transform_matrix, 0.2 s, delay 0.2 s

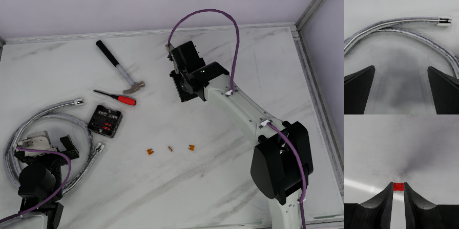R 478 -92 37, 43 14 -89, 33 -94 0, 18. L 346 329 46, 94 23 -26, 22 -97 -8, 84. Camera 142 -10 763, 34 -4 -94, -8 -100 1
right matrix: 0.842 0.328 0.427 0.478 0.295 -0.945 0.145 -0.092 0.451 0.004 -0.892 0.037; gripper: 0.018
left matrix: 0.270 0.222 0.937 0.346 -0.013 -0.972 0.234 0.329 0.963 -0.075 -0.260 0.046; gripper: 0.084

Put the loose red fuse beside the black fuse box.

right matrix: 0.773 0.377 0.510 0.467 0.300 -0.926 0.229 -0.044 0.559 -0.024 -0.829 0.106; gripper: 0.011
left matrix: 0.269 0.222 0.937 0.347 -0.013 -0.972 0.234 0.329 0.963 -0.075 -0.259 0.046
